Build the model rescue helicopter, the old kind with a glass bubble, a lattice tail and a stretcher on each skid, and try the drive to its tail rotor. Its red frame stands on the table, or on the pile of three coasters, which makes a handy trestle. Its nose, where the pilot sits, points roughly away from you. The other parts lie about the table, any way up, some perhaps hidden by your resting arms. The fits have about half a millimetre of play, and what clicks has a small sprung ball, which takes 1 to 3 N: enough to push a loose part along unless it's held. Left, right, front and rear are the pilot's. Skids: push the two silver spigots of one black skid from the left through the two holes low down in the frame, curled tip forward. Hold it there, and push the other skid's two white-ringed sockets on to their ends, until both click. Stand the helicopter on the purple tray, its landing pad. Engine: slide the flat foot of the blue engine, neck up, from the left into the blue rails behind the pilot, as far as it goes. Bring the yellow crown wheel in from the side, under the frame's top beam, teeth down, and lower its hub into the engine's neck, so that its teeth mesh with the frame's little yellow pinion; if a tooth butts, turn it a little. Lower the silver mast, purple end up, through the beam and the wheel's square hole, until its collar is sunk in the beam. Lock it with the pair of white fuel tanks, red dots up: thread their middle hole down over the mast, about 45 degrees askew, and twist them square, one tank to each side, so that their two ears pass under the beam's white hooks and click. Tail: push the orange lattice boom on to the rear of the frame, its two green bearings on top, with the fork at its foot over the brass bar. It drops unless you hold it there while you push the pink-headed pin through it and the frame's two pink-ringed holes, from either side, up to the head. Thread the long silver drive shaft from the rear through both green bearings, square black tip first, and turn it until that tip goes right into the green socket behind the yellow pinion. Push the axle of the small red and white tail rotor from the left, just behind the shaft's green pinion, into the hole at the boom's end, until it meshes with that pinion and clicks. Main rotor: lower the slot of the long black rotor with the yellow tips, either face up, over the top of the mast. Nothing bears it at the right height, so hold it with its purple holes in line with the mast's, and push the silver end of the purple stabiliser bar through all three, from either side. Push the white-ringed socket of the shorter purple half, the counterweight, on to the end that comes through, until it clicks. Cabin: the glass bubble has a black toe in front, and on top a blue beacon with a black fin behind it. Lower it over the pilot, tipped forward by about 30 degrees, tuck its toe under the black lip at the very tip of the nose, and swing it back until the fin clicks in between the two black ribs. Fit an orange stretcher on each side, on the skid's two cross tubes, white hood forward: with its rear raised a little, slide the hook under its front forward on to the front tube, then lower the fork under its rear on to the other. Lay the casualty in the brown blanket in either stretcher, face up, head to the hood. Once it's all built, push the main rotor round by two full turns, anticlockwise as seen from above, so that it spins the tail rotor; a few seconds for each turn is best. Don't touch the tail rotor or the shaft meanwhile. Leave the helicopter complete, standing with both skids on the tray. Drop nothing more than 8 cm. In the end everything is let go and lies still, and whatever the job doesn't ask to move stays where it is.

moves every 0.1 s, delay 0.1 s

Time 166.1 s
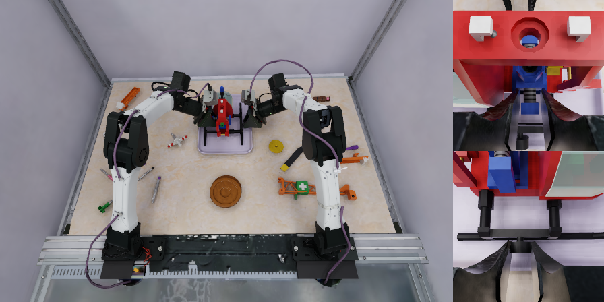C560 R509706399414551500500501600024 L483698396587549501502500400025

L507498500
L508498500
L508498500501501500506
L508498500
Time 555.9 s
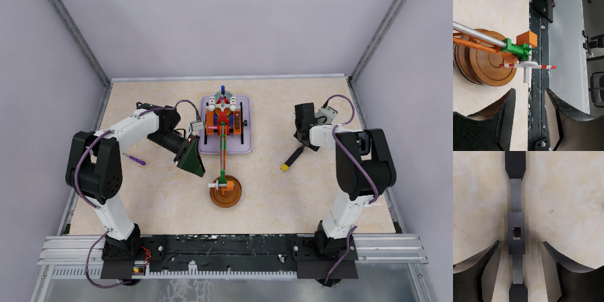C560 R576711383548570552573501431050 L475678333587533463501424435036

hold
hold
hold
hold
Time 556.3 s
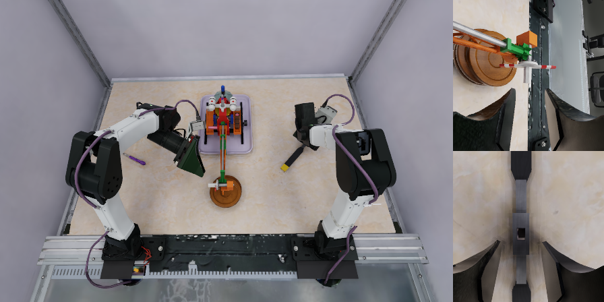C560 R576711384547570553574502432050 L475678333587533463501424435036

hold
R500499499500501499460
R500499499500501499460
R500499499500501499462
R500499499500501499482
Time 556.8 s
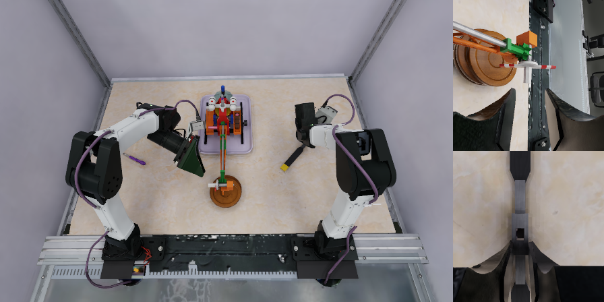C560 R576711384547570553574502432019 L475678333587533463501424435036

R500499499500501499482
R500499499500501499482
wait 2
R502499499
R502499499
hold
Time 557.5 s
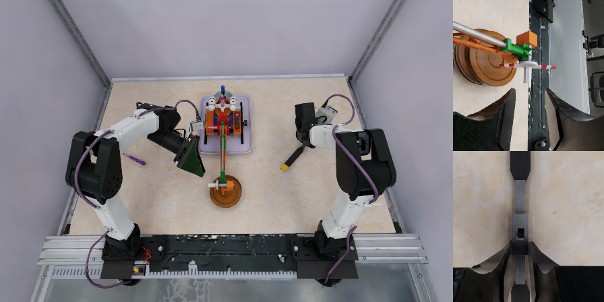C560 R576711384548570553573501432019 L475678333587533463501424435036

hold
hold
hold
hold
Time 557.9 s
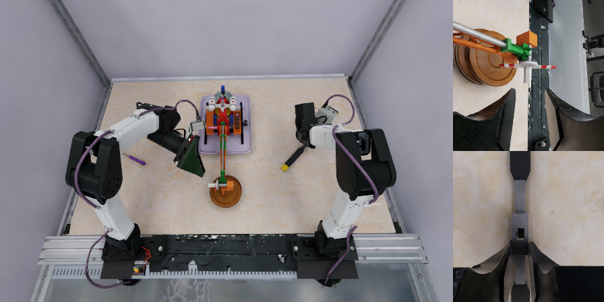C560 R576711383549570552573501431019 L475678333587533463501424435036

R500493501 L510494509499498507500
R500487501 L520489519498497514500
R500486501 L521488521499496515500
R499475502 L526485527499492517500
R498463504 L525489528495487520500
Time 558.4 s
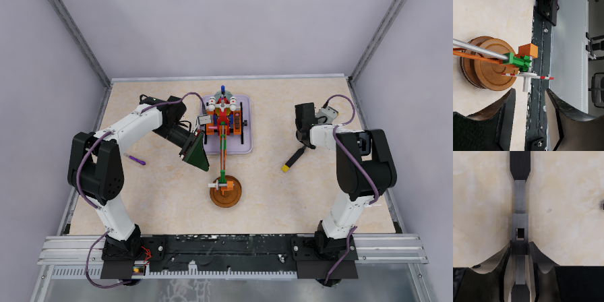C560 R577711382549571551572499431019 L480674337584540464508425434036

R498463508503499501490 L520492525495487517500
R494464509505497502490 L524490530496483516500
R490471506505495504490 L525494531495478516500
R486478502504493505490 L529491536495473514500
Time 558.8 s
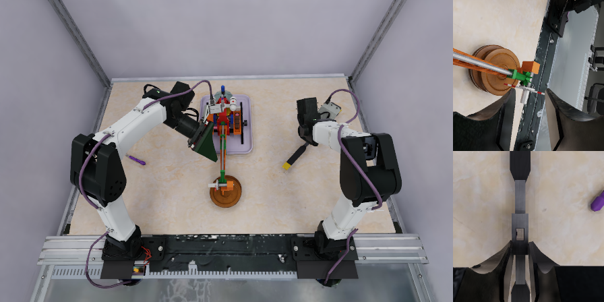C560 R577704381549571551572499431019 L486670343581552474528425440036

R482479502505491506490 L532488539497471511500
R475478499506488509490 L532485541497468507500
R469479494506484510490 L532480542499467503500
R461476489507479512490 L531477542499467499500
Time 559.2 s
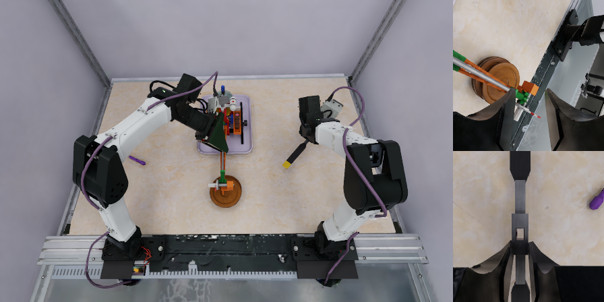C560 R573698380543571556575506435019 L494669351579560490550426455036

R456472489509476513490 L531473541500467495500
R452469489510473514490 L530472539500467491500
R450467491511472515490 L529474537500467489500
R449468491512471514490 L528475536499468487500
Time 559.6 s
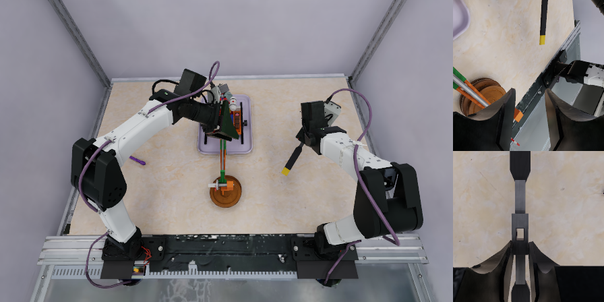C560 R565691375527570566584516448019 L500664358581558508557424470036

R448469491512470514490 L528473537499469484500
R448469490513469513490 L531470540500476485500
R448467490513469513490 L533467542502482487500
R448465489514468512490 L527470535504488491500
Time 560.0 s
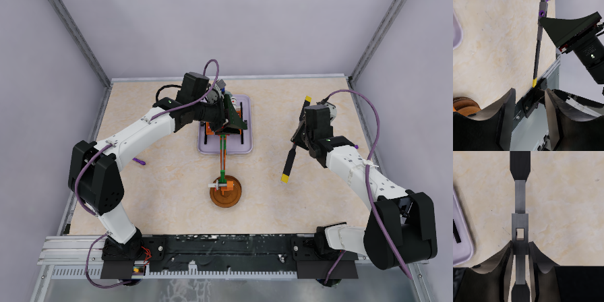C560 R554684370505566575590530468019 L506661365582552524555418487036

R447464489515468512490 L520479528504492494500
R448464488516468511490 L512492518503494497500
R449464487516468510490 L509496514502495498500
R459471492513474508490 L509496514503496498500
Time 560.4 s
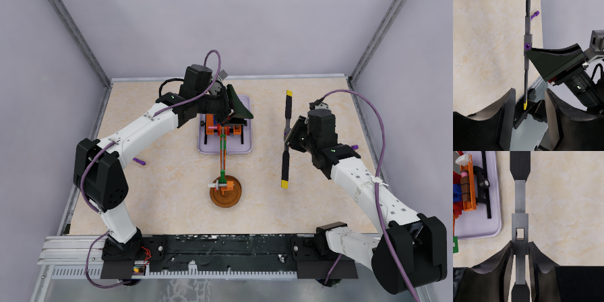C560 R544676365481558579591540492019 L510656370583547529552415489036

R462471493513476507490 L509496514503496498500
R464473493513478507490 L508496512503497498500
R465473491513478506490 L505496508503498498500
R470475493512481506490 L503495504502499498500
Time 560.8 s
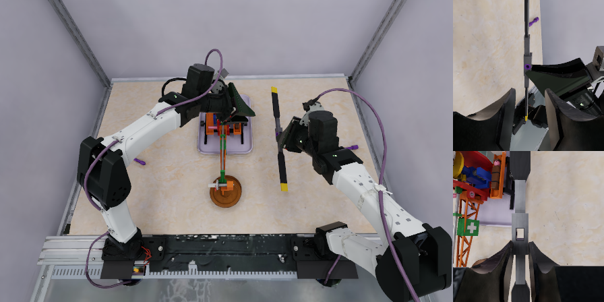C560 R536672362466552579589544509019 L512656372582547532552415490036

R473475495510483505490 L501496502
R475478496509485504490 L500498500
R475478495508486503490
R476477496508487503490
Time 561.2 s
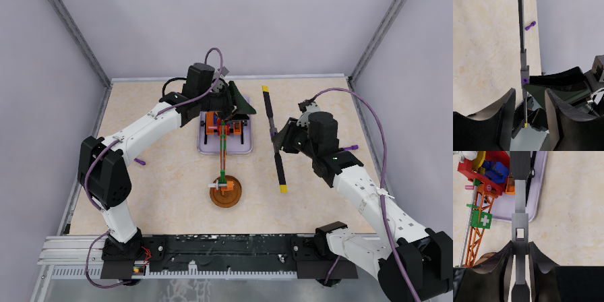C560 R532669360458548577587546519019 L512655374583545534551414489036

R478476497508488504490
R480474497508489504490
R480472497508489504490
R480472497508489504490
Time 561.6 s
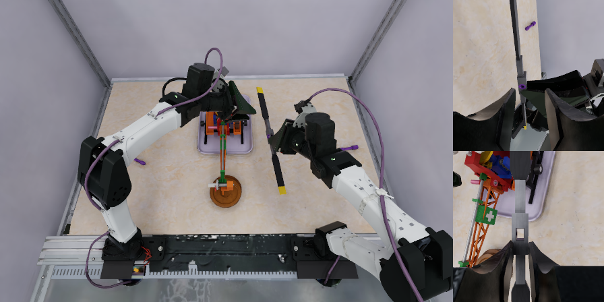C560 R529669358455548575586546522019 L512655374583545534551414489036

R482472499508490504490
R484472501508491504490
R486472502508491504490
R486472502508491504490
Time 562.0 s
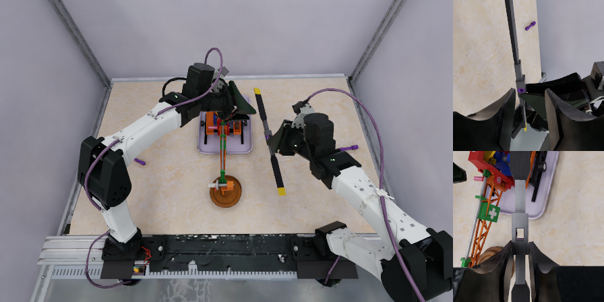C560 R528669358454548575586546523019 L512655374583545534551414489036

R486473502508491504490
R486474502508492504490
R488477502507493503490
R491483501506494503490
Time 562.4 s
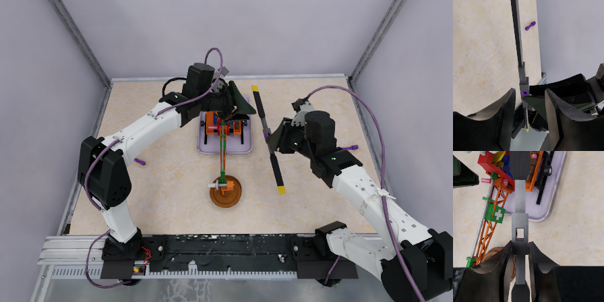C560 R526665358450545574584546528019 L512655374583545534551414489036

R494489501504496502490
R497494501503498501490
R499497501
R500499502
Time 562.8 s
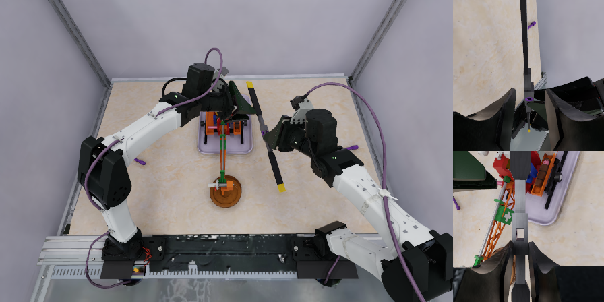C560 R525663358446542573582547533019 L512655374583545534551414489036

hold
hold
hold
hold
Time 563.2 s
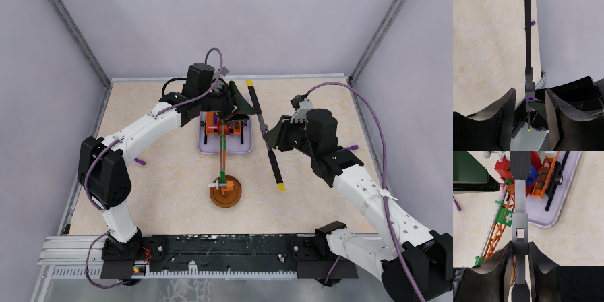C560 R524662358446541574582546534019 L512655373583545533551414489036

hold
R501502500
R501502500
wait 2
R502501501499501501490
R504501502 L500501499
R503501502
R503501501
R502501501
R502501501
R502501501
R502501501
R502501501
R502501501
hold
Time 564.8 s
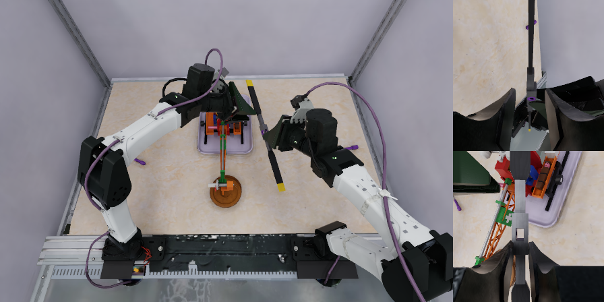C560 R525662358446541574582546534019 L512655373583545533551415489036

hold
hold
hold
L505501500
L509504500
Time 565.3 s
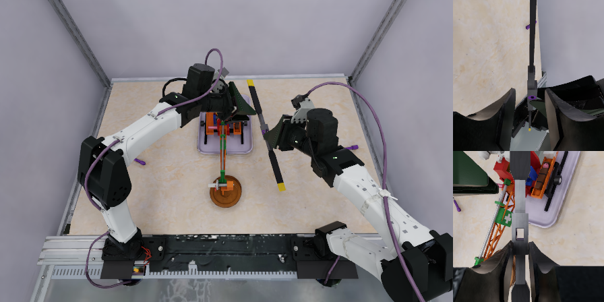C560 R525662358446541574582547534019 L512655373583545533551415489036

L514507500
L516509502
L515510506501498500500
L513512509501497500500
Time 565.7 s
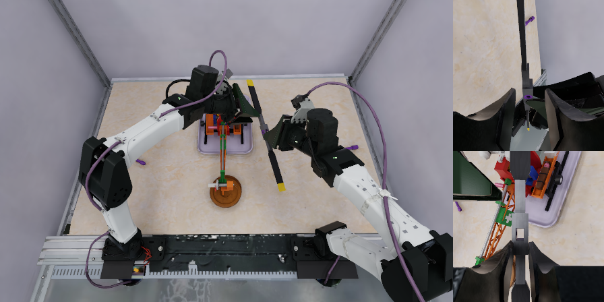C560 R525662358446541574582547534019 L515655371584544532550414487036

L511514511500496500500
L512517511499497500500
L512519510498497501500
L513520509497497501500
